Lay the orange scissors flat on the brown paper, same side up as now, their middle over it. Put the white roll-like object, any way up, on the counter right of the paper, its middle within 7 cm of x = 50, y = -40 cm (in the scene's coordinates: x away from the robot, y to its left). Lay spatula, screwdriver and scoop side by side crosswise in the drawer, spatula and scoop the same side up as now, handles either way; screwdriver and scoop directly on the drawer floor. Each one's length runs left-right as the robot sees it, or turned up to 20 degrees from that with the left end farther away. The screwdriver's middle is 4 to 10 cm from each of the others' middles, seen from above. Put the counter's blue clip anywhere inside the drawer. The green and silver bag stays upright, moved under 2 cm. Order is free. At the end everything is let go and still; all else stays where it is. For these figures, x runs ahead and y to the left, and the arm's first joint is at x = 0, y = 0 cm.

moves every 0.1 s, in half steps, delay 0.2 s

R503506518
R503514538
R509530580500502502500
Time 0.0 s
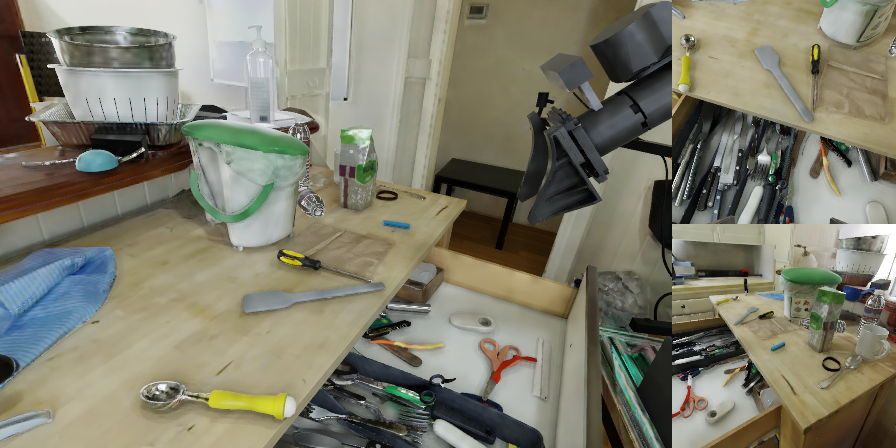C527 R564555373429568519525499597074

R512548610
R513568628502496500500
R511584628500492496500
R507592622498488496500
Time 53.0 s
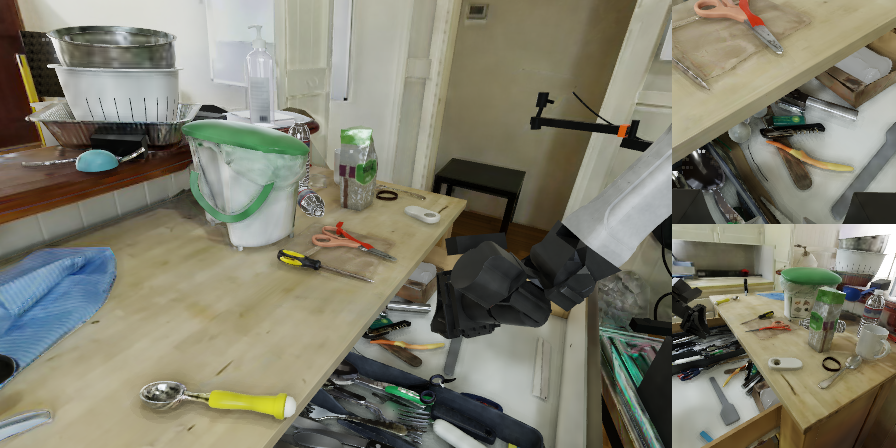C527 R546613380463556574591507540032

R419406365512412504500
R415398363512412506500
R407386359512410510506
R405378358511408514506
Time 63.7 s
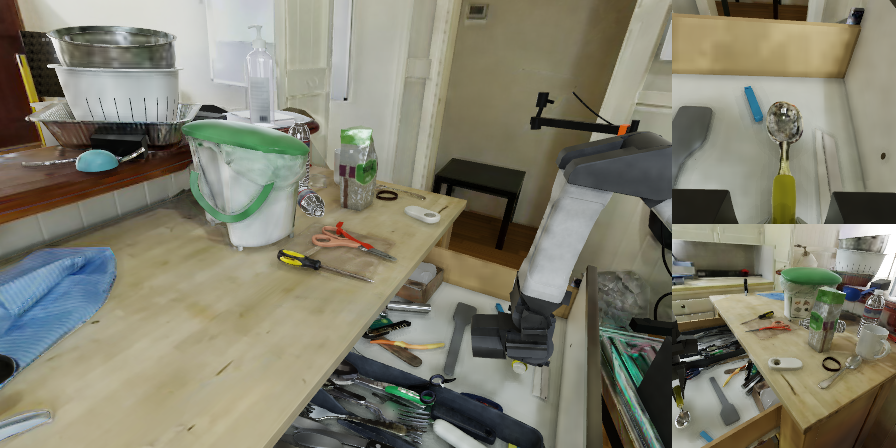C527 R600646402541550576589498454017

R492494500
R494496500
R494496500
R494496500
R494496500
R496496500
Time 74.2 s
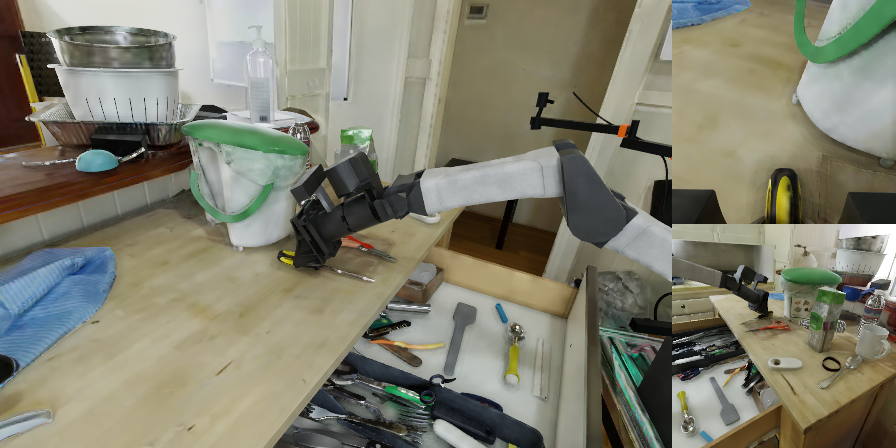C527 R484604413422555530530491595025

R606346494500534508490
R636394505500554508490
R659444512500570508490
R655466522500578512490
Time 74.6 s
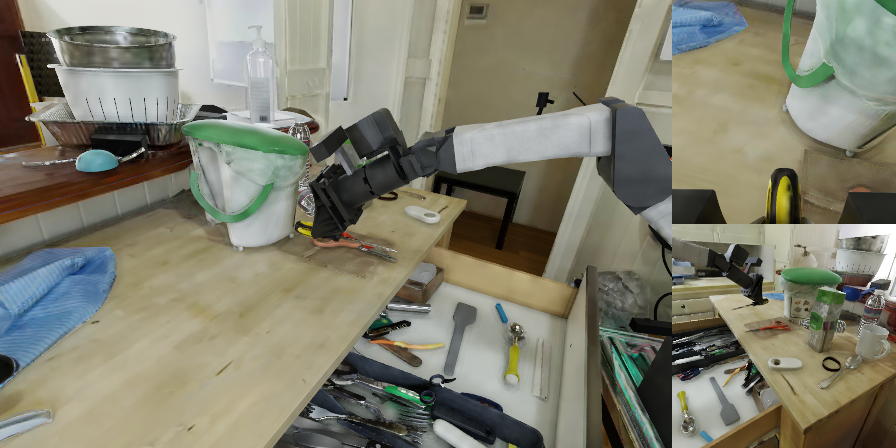C527 R496585411425557534536492593025

R653466524503584516490
R649452526507586520490
R647442526511586524490
R645442527511586526490
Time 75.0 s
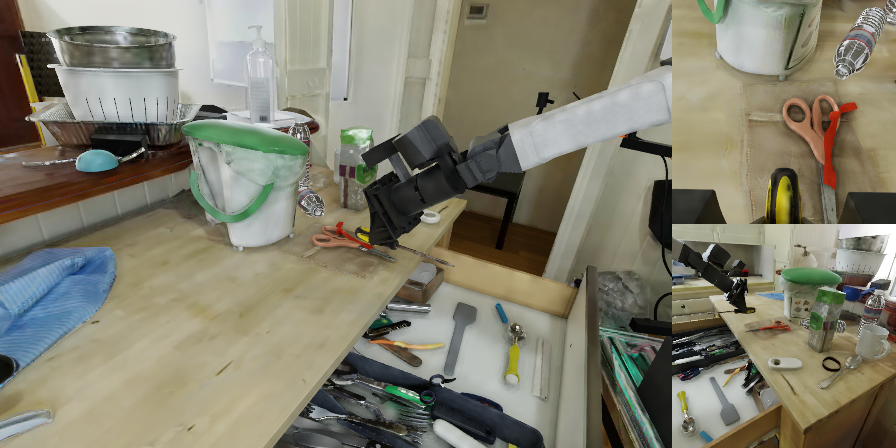C527 R523589411444562555564490576025

R641464525511584524490
R641488525509582520490
R639520525507580514490
R639542523506578510490
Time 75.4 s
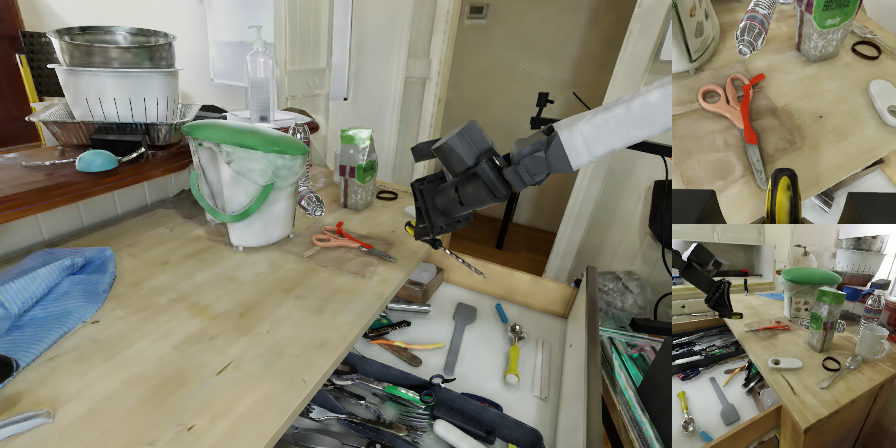C527 R544587413466558574588493546025

R631564519504574508490
R623578515504572506490
R611600516504568504490
R603624516504566502490
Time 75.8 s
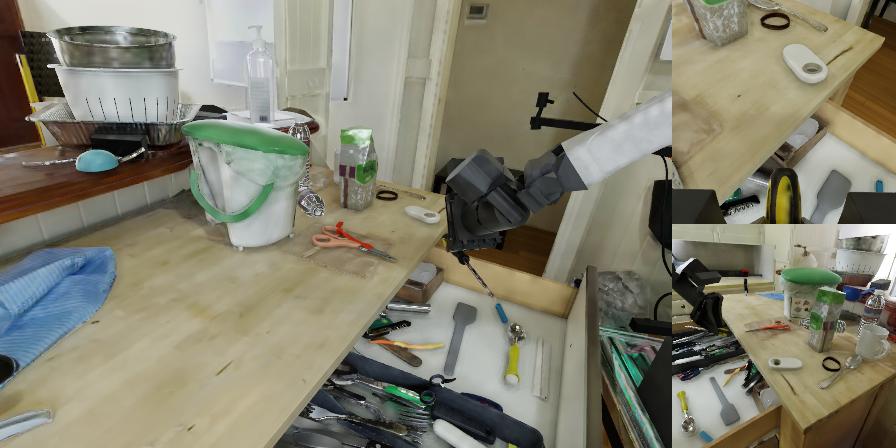C527 R562597417491556582599497512025

R602644510502564498490
R600642510502564498490
R590628507506556500490
R578616503508548502490
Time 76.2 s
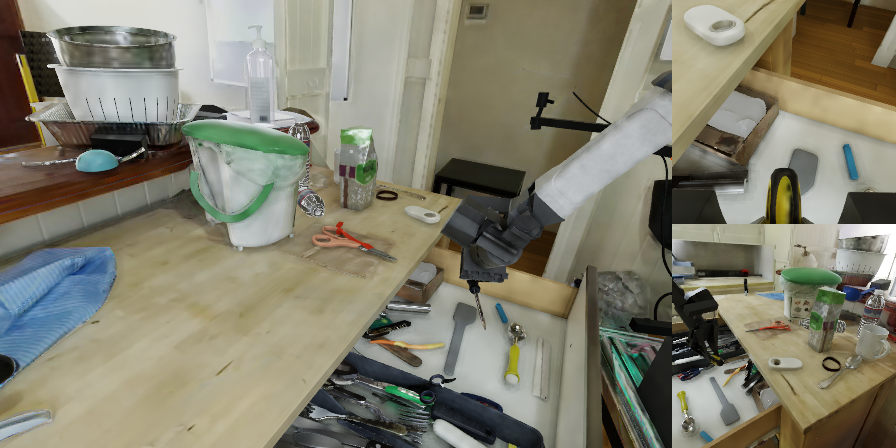C527 R575618419517558580598498481025

R556588500510532504490
R538568497510520504490
R520540501512510506490
R512524504512506506490
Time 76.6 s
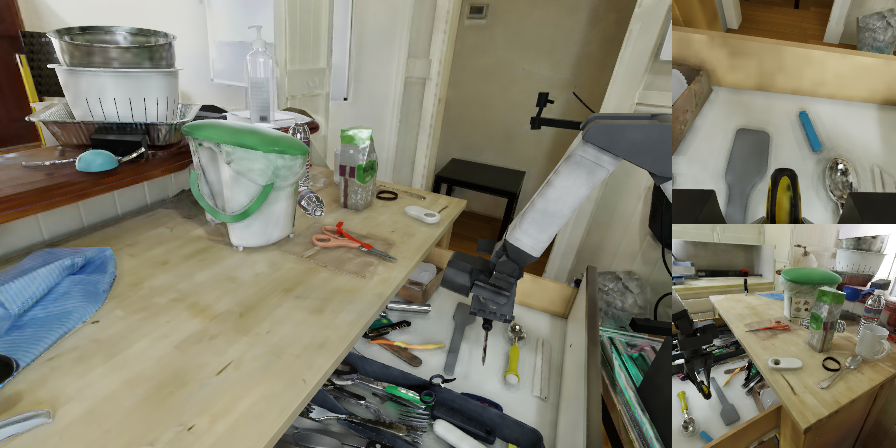C527 R587639418535559573592494460025

R508508506512504504490
R506498506510502502490
R506492506510502500490
R510492504508502498490
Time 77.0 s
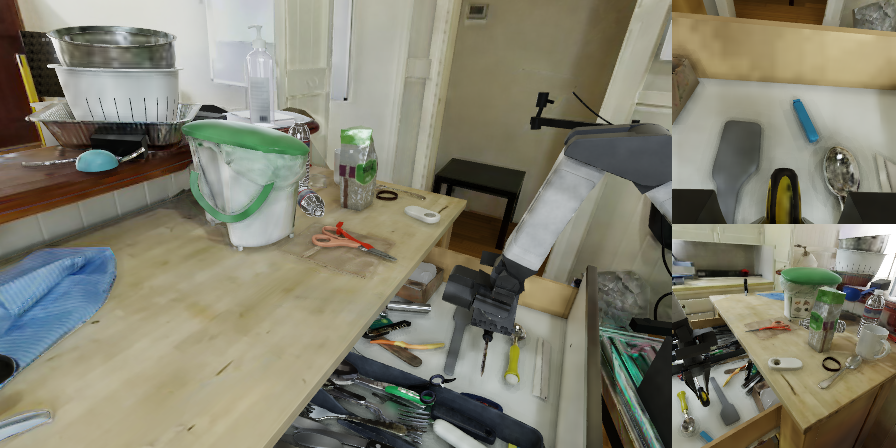C527 R588644417535559573591498458025

R512492504508502498490
R512492502508502496490
R510494502506502498490
R504494502
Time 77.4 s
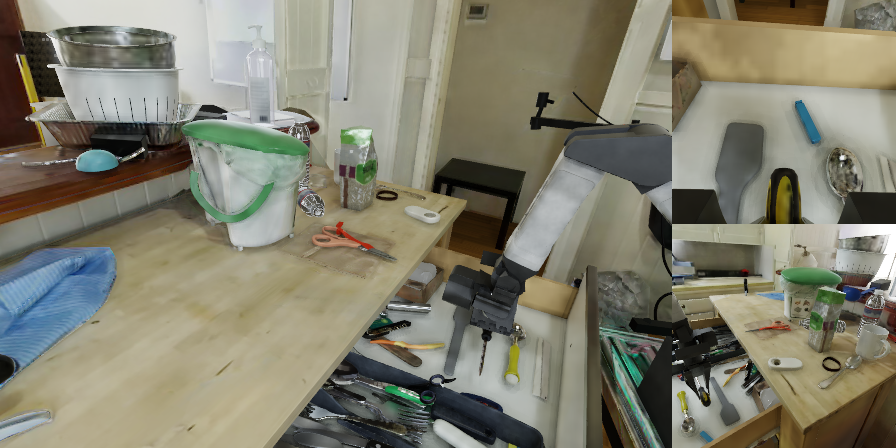C527 R589644418535558574590499457025

R504496500
hold
hold
hold
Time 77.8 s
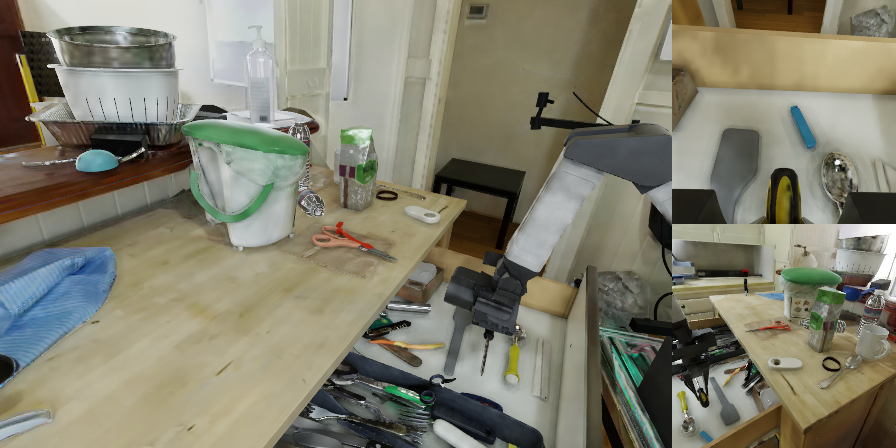C527 R590644418537556575590499457025

R496498500
R496498500
R496498500
R496498500
R496498500
hold
R498510504
R498522508
R498536508
R500548506
R502548506
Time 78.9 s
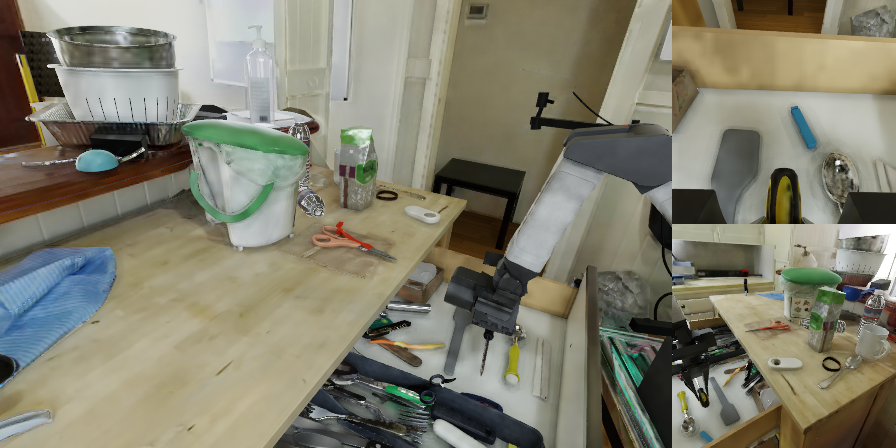C527 R589644418536555575590500457025

R496540508
R490528510
R488520512
R492516510500500500514
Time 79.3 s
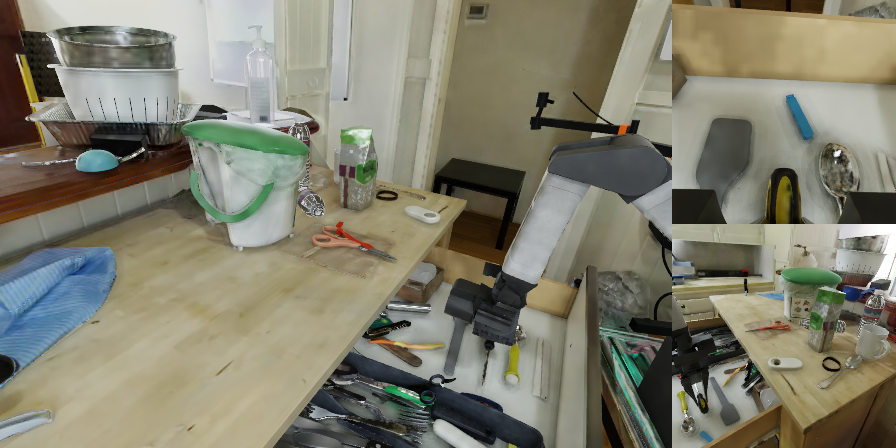C527 R591650418537556575590499456025

R496514508500500500512
R498512506498500498512
R500512506
R500512506
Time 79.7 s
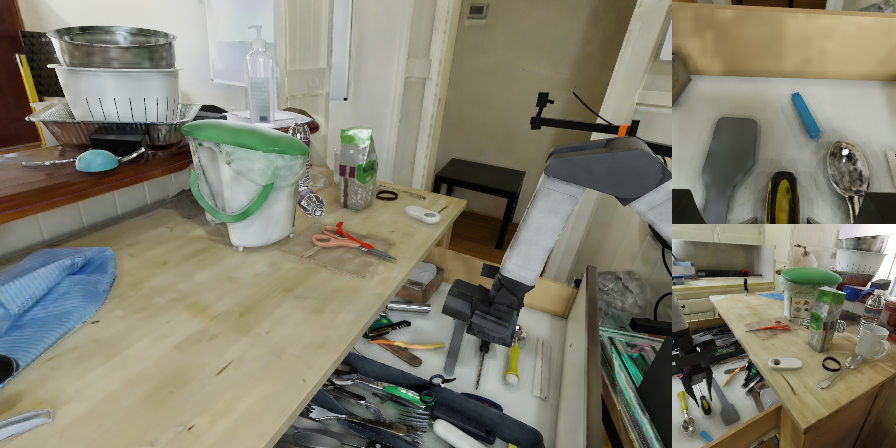C527 R590651418536555575590500456037

R502512504
R504508500
R502486496
R498466494
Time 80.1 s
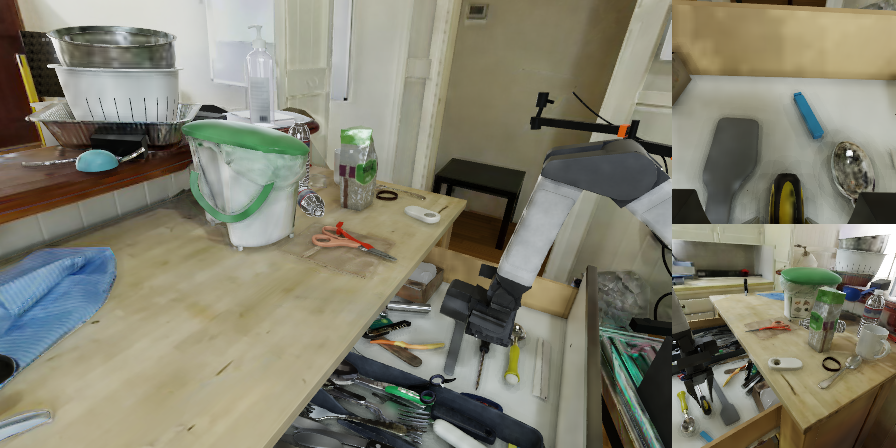C527 R589652419537555575590500456035

R493426484498498500500
R491386474496498502500
R476374445486500509500
R465386415474500513500
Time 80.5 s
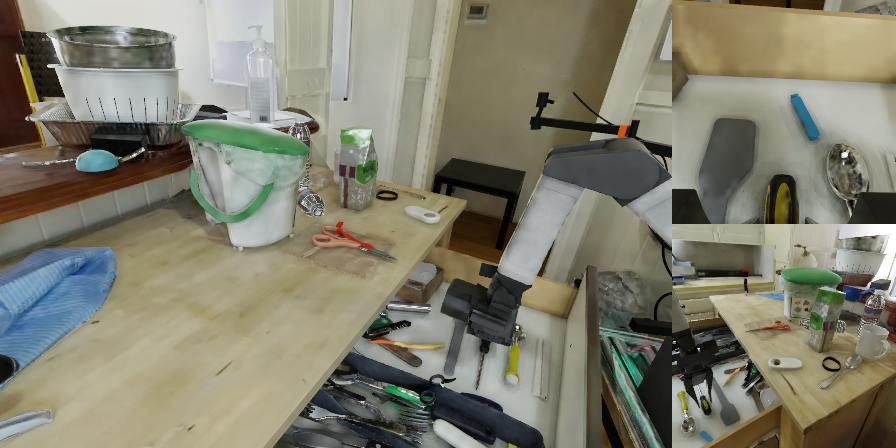C527 R590649419537555574590498456035

R465418379461498516500
R469438359450500514500
R475444367450504514500
R475446381455506516500
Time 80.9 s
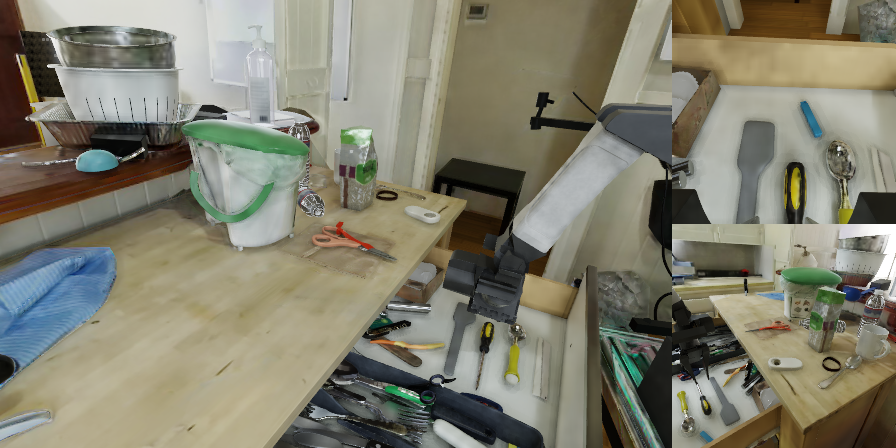C527 R583632410531563571591502459035

R484454407464506513500
R491462426470506511500
R498474448478506507500
R497478464486506505500
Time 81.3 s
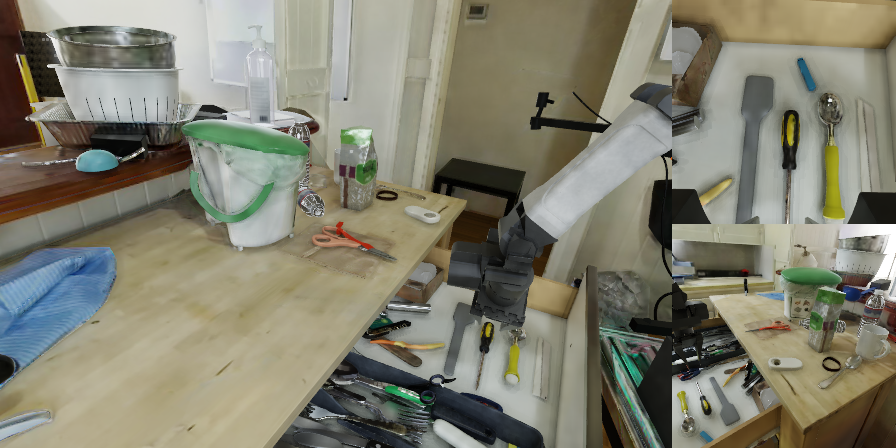C527 R578627397527576560591501459035

R495478472490504506500
R491478476492502506500
R493478476492502506500
R493478478494502506500
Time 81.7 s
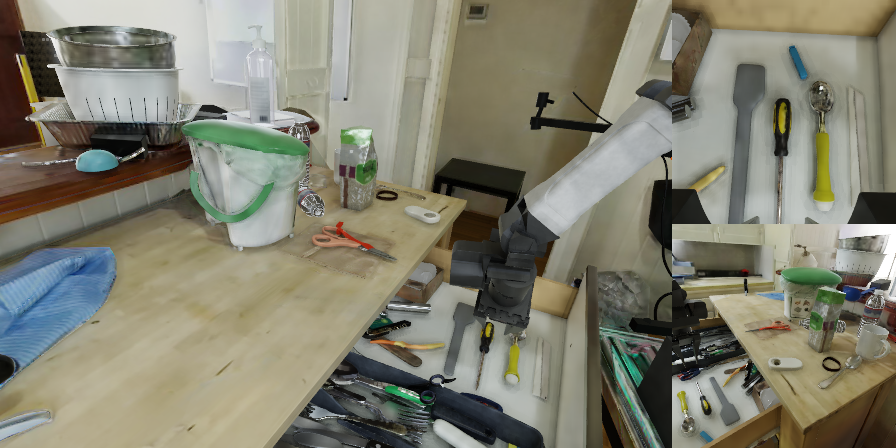C527 R579626394528578556590498457035

R493480482496502506500
R494486490
R498494496
hold
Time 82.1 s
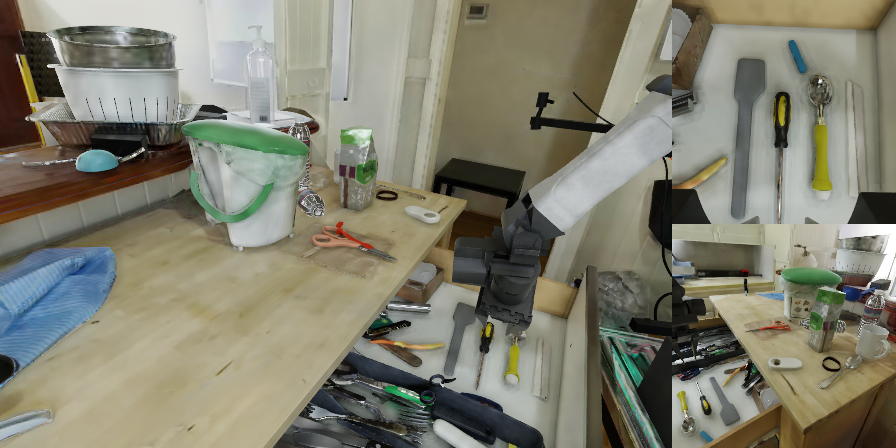C527 R578624392526580554590500457035

hold
hold
hold
hold
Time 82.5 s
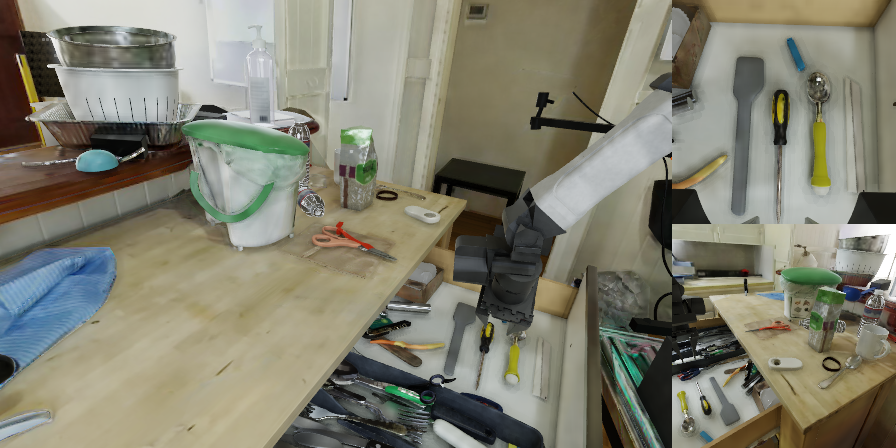C527 R578623391526581553590500456035

hold
hold
hold
hold
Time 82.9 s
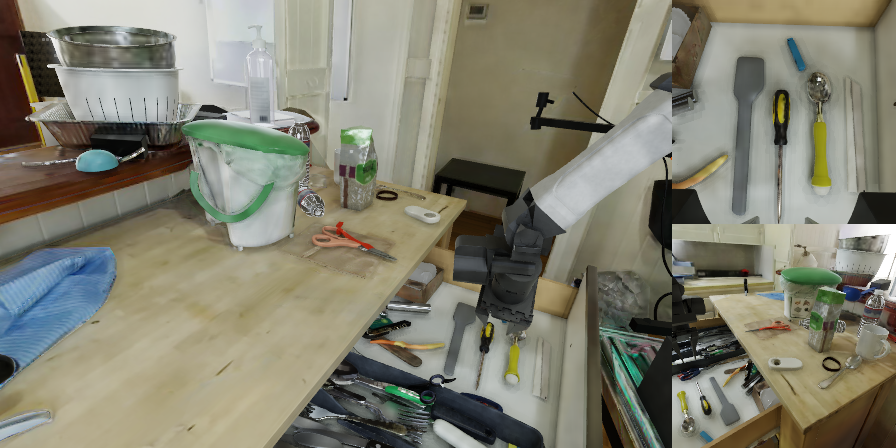C527 R578623391526581553590500456035

hold
hold
hold
hold
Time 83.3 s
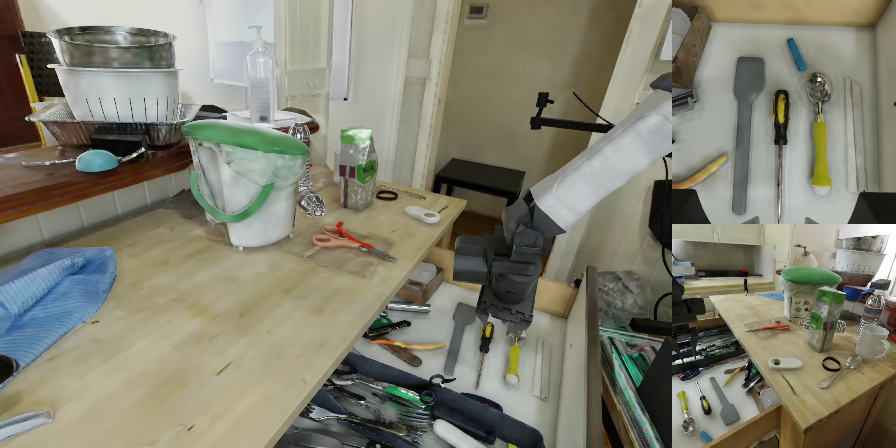C527 R578623391526581553590500456035

hold
hold
hold
hold
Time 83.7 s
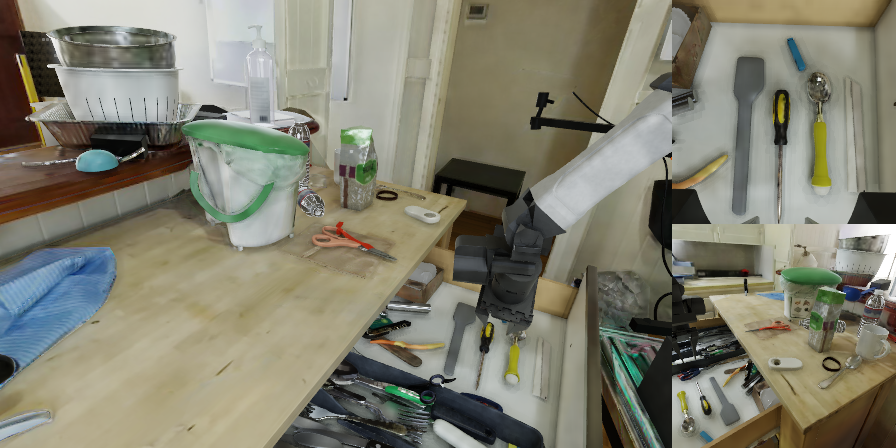C527 R578623391526581553590500456035

done
